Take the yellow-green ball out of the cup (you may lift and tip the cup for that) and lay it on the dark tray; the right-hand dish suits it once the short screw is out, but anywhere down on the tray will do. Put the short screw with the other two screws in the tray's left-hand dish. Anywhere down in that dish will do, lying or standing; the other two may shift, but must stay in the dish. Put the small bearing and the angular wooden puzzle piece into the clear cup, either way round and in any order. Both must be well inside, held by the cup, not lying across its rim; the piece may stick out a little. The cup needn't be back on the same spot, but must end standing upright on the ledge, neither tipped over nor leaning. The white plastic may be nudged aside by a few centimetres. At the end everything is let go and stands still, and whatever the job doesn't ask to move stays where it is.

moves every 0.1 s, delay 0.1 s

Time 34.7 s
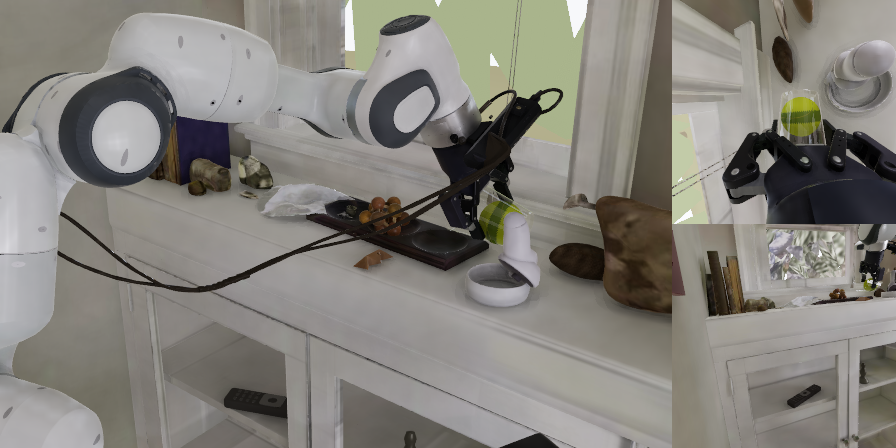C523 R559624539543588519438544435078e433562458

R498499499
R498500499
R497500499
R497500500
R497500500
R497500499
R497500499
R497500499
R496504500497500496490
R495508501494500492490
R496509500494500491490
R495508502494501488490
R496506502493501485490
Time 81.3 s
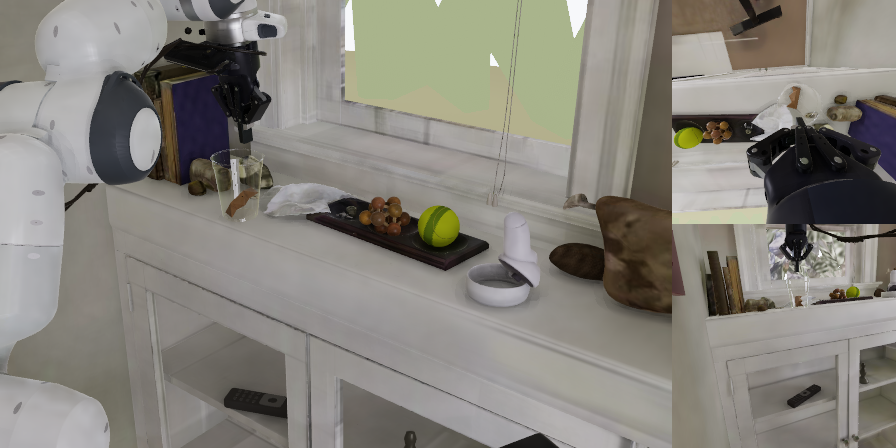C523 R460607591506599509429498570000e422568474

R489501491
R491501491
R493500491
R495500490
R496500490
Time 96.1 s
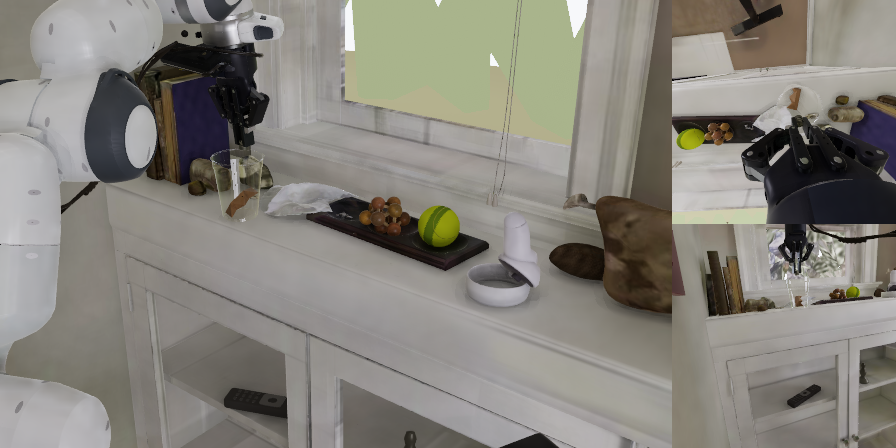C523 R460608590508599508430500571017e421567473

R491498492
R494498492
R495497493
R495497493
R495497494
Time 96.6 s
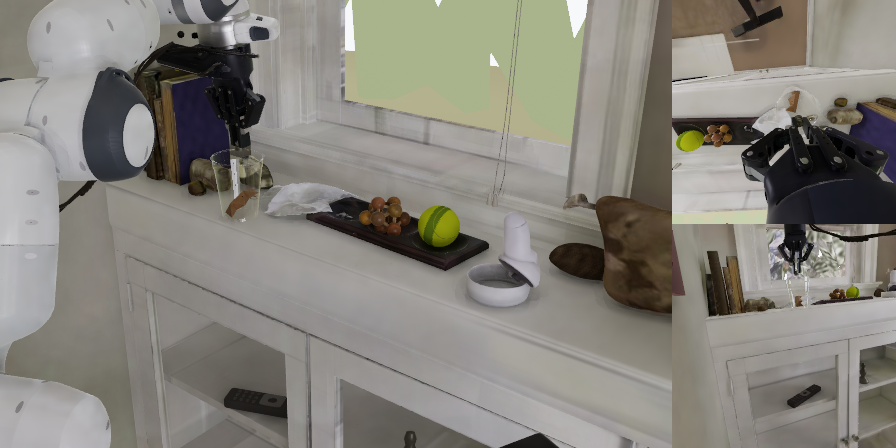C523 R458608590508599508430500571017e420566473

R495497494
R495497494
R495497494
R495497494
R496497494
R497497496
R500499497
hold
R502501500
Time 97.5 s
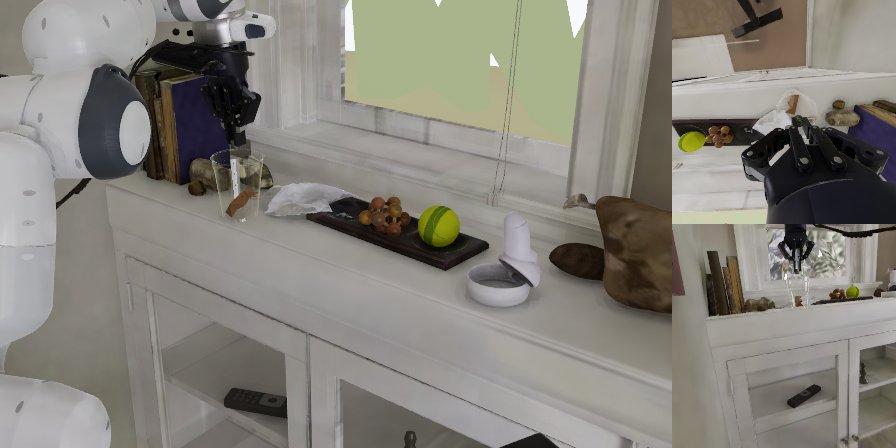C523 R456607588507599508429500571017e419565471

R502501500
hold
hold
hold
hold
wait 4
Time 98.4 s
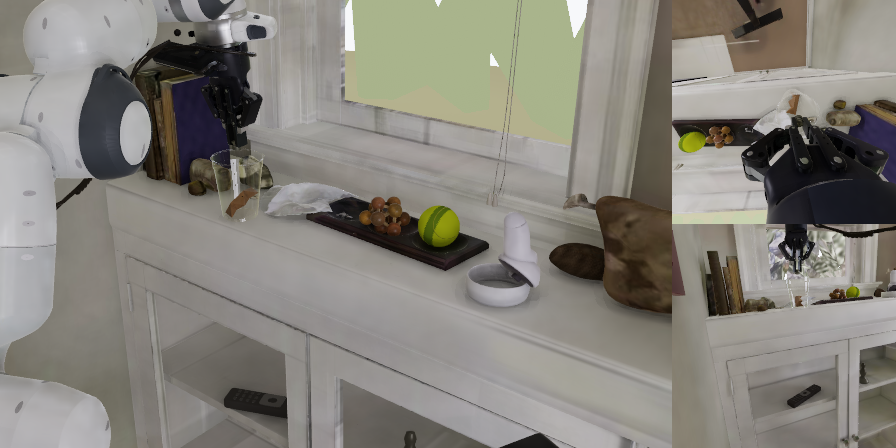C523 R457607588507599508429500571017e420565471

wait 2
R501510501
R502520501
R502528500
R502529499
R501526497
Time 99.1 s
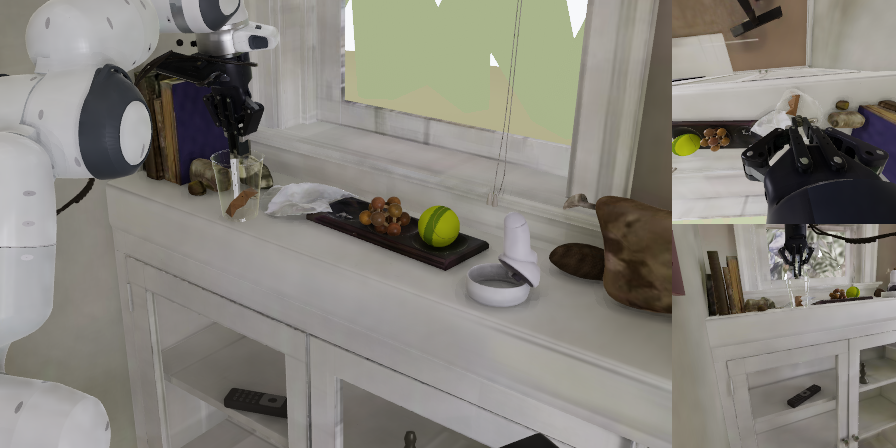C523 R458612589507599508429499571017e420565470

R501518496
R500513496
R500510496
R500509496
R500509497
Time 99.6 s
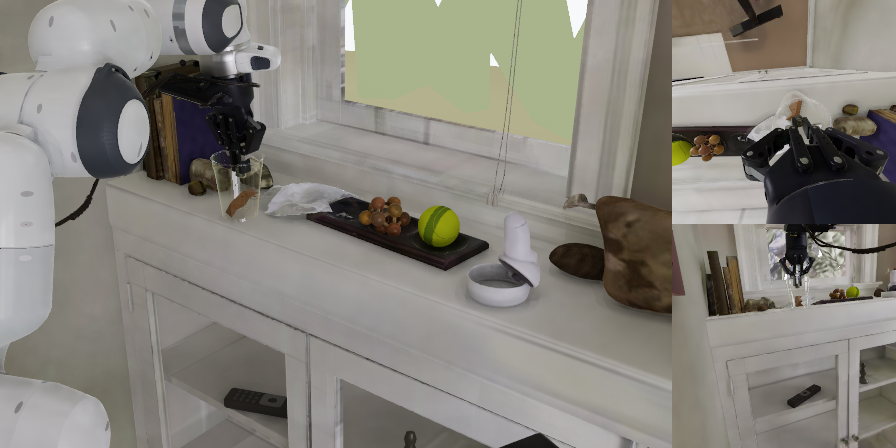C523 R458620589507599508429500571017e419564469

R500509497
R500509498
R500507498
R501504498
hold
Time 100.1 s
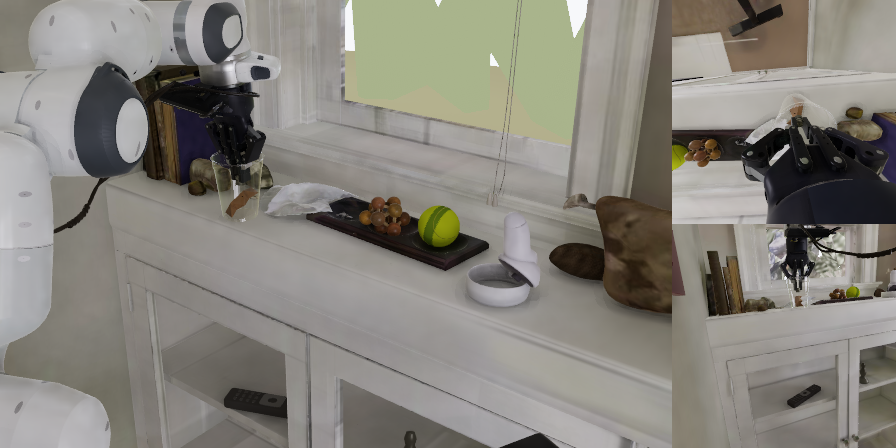C523 R458623589507599508429500571017e419564469

R501499498
R501498499
R501498499
R501498499
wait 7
R500500500499500500514
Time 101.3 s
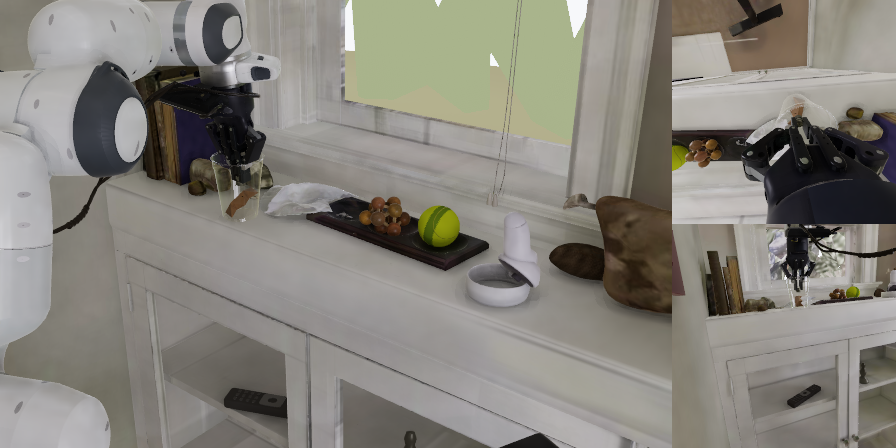C523 R458623589507599508429499571017e419563468

R500500500499500500510
R500500500499500500510
hold
hold
R500502500
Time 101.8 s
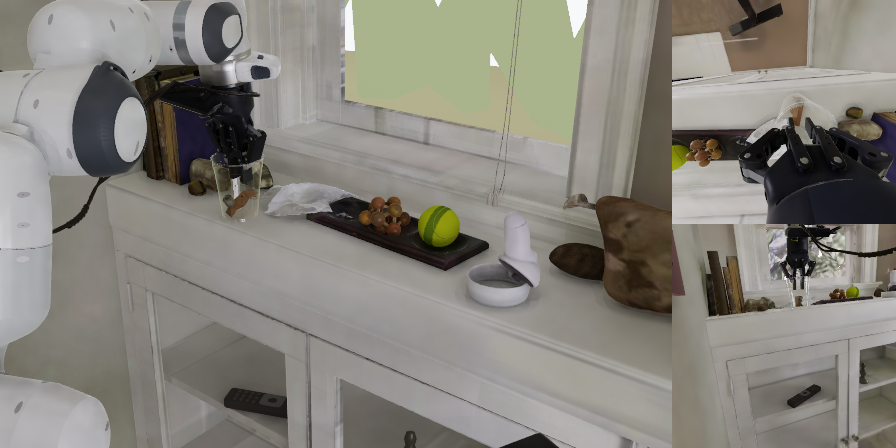C523 R458623589507599508429499571027e419563468

R500502500
hold
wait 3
R500487500
R499474500
R498458500502500499500
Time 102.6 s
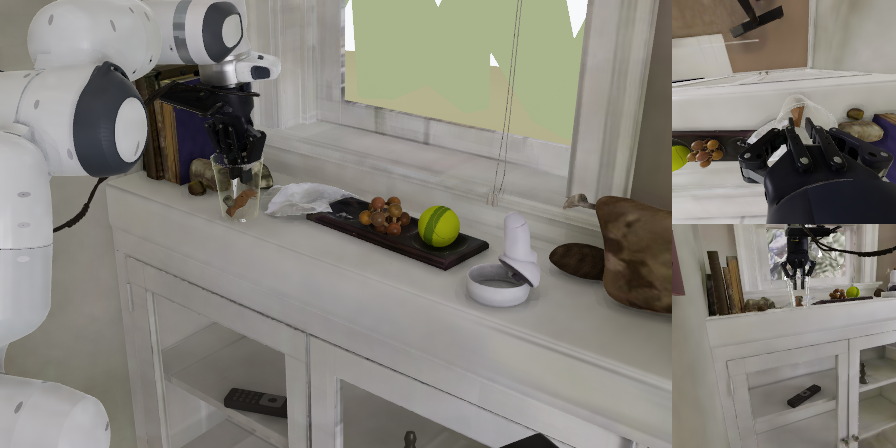C523 R458622588507600506429500571027e419563468

R496447499504499497500
R491447494507499494521
R485450488510499491521
R479455481513500489539
R475460476516500487530
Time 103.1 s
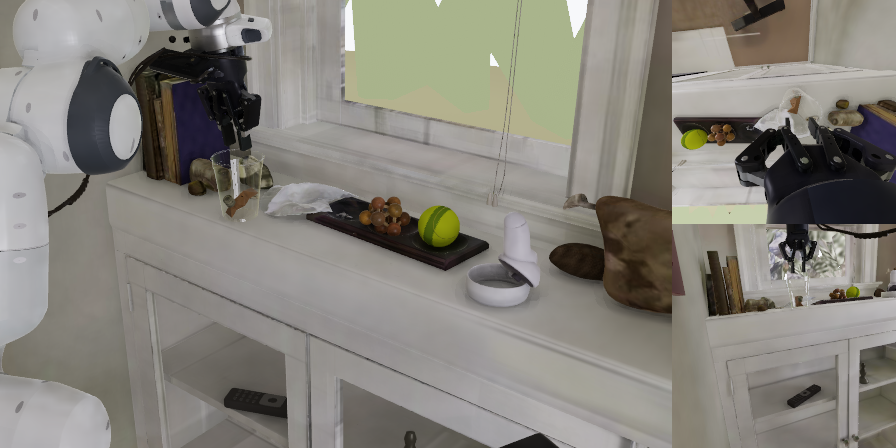C523 R457606587513598512429501570043e417561465

R473466471518500486540
R473470467519499486532
R480482472514499490523
R487492478509499494514
R494500486506499498505
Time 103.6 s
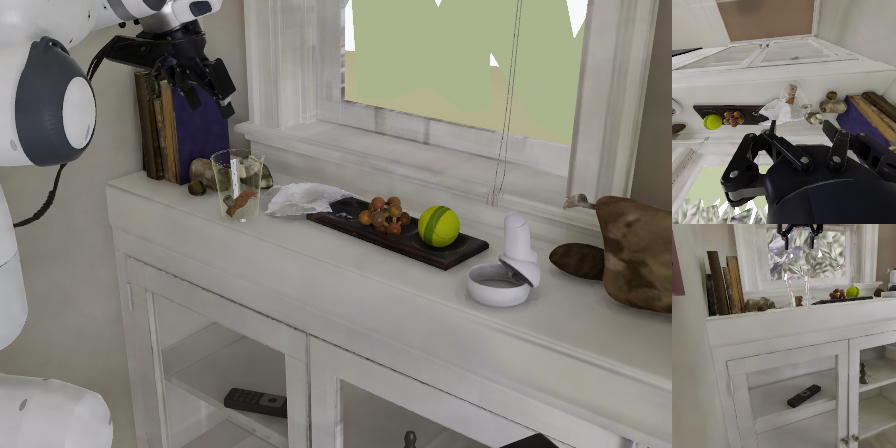C523 R449593581529592527430502571086e411554447

R499503495505499499500
R500503499504499500500
R500501500504499500500
R500498501504499500500
R500497501504499500500
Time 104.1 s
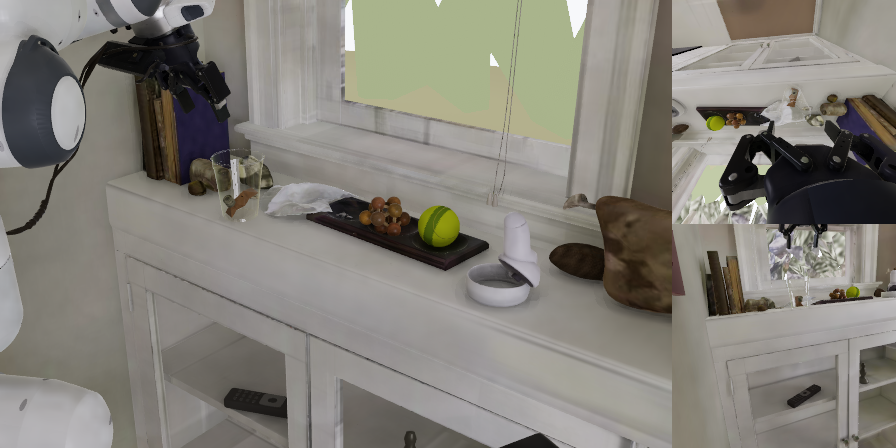C523 R447594578530591527429502571089e410552442

R500497501504499500500
R500497501504499500500
R500497501504499500500
R500497501504499500500
R500498499504499500500
R500499498
R500499497
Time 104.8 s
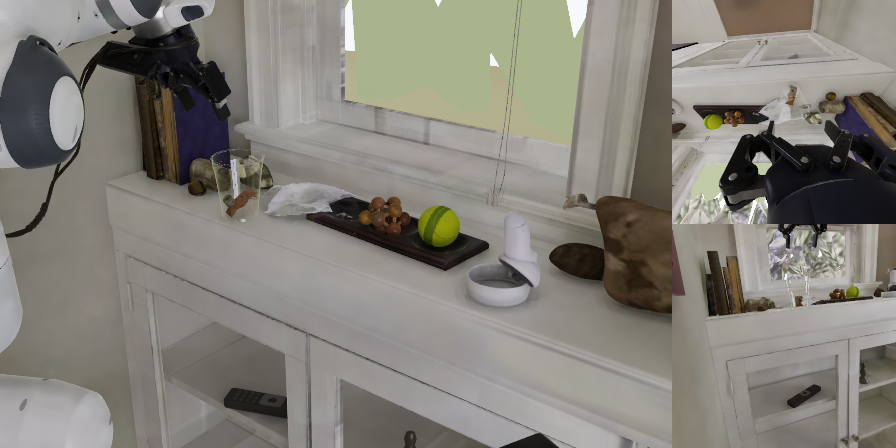C523 R448593579530590530429500570089e410552441

R500500498
hold
hold
hold
hold
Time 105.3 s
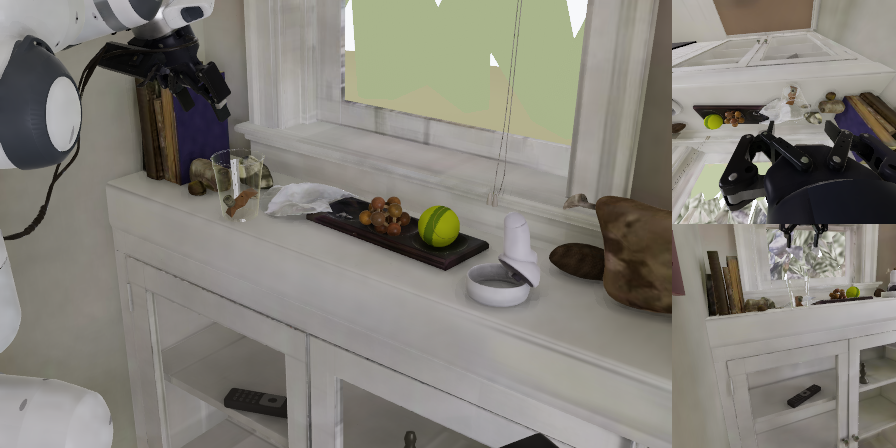C523 R448593578530590531429500570089e409552440

hold
hold
hold
hold
hold
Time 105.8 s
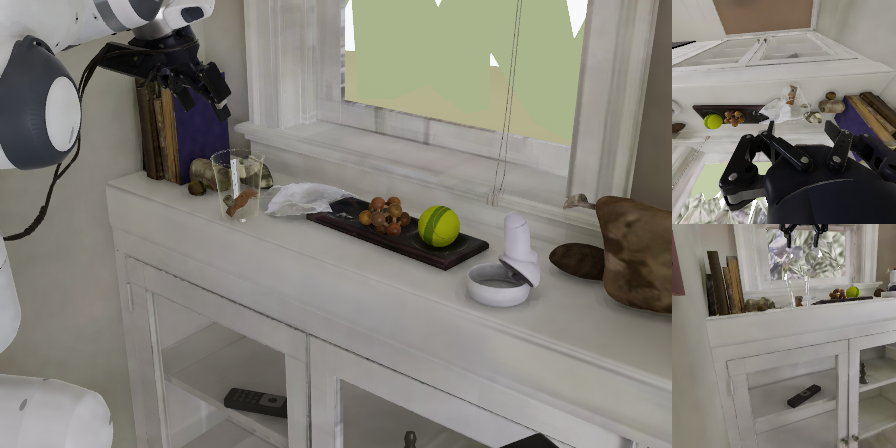C523 R448593578530590531429500570089e409552440

hold
hold
hold
hold
hold
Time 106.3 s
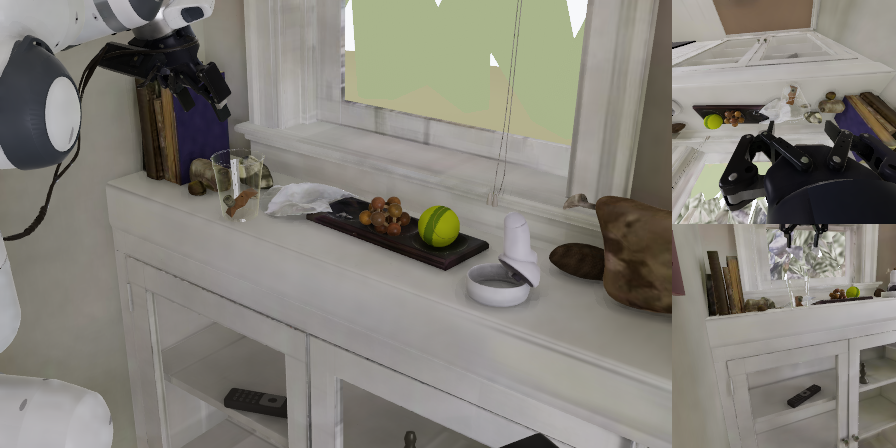C523 R448593578530590531429500570089e409552440

hold
hold
hold
hold
hold
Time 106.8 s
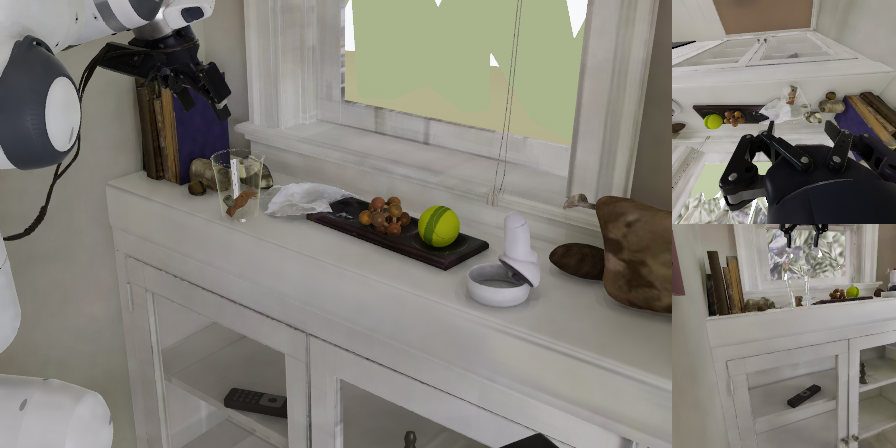C523 R448593578530590531429500570089e409552440

done
